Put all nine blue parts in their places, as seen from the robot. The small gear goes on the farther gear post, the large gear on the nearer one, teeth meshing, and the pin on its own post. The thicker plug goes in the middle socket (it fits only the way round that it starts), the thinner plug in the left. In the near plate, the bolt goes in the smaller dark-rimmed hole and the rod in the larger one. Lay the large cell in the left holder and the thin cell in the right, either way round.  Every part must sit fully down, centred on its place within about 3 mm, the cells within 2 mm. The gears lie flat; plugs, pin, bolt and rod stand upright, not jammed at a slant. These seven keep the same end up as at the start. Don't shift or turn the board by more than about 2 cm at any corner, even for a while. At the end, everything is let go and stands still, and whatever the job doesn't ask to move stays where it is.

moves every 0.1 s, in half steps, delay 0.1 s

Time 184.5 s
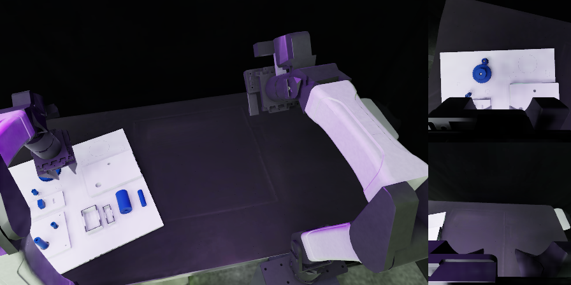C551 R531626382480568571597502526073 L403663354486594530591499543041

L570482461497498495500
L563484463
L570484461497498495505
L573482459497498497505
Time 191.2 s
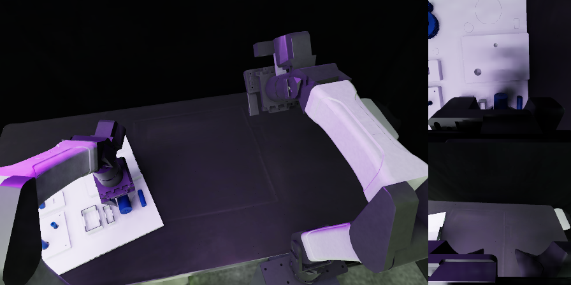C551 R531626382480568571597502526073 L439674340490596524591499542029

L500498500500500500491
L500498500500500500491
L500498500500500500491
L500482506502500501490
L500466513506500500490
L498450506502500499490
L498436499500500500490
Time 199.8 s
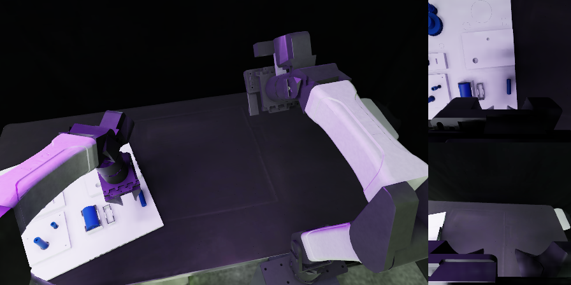C551 R531626382480568571597502526073 L448663335493597523592497538031

L518522522503494503500
L513524519501494504500
L511524514501494504500
L509524511498496506500
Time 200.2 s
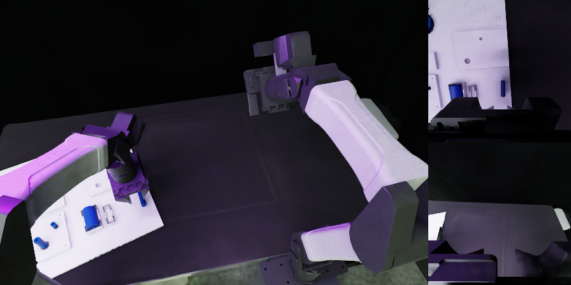C551 R531626382480568571597502526073 L452665338493597525592496540031

L508526509498496506500
L507528506496496505500
L503526503496496505500
L499522502496498505500
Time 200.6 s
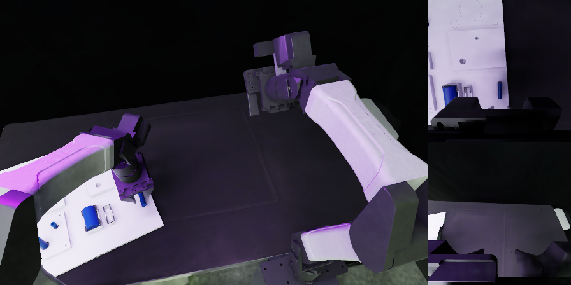C551 R531626382480568571597502526073 L454667339493596526591496540031

L498518499496498505500
L496516499496498505500
L497516497496498505500
L495516496494498505500
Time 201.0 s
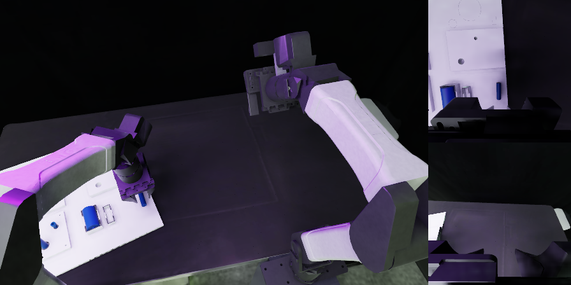C551 R531626382480568571597502526073 L454667339493596526591496540031

L497514497494498505500
L496508499
hold
hold
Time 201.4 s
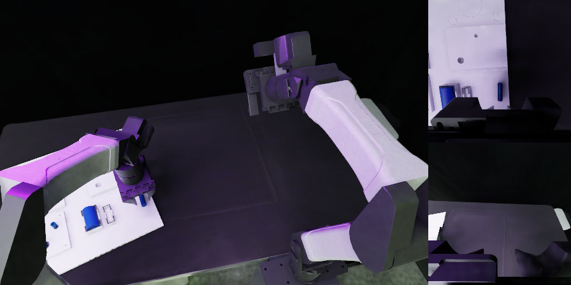C551 R531626382480568571597502526073 L453669339491597524591499541031

hold
hold
hold
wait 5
L501496502
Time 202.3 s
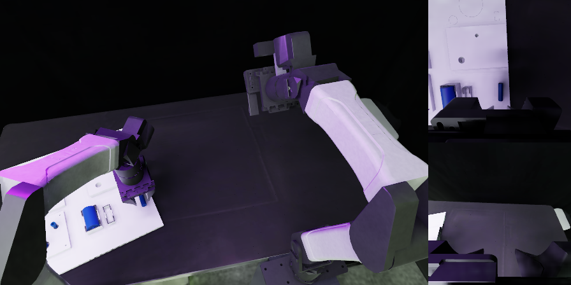C551 R531626382480568571597502526073 L453669339490597523591499541031

L501496502
L495504515
L489512524
L489516524
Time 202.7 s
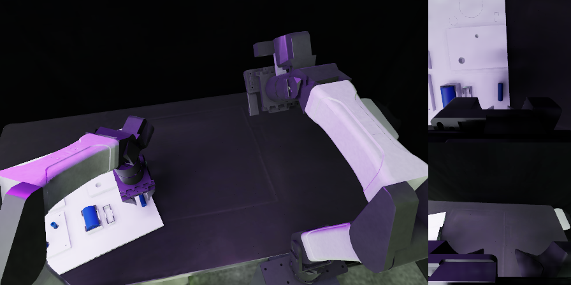C551 R531626382480568571597502526073 L453669339490597523591499541031

L489522524
L493520525
L494520525
L497518524504504499500
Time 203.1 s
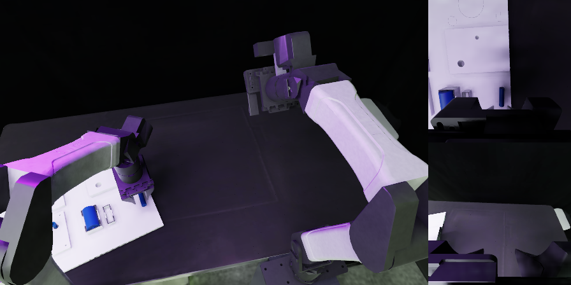C551 R531626382480568571597502526073 L451672341489597522591501542031

L497518522505504497500
L498520520505502497500
L497518518
L498518512
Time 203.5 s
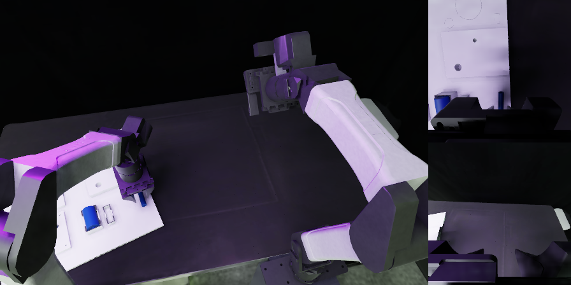C551 R531626382480568571597502526073 L451674344490597523591500542031

L498516508
L498516506
L497514503
L498514501
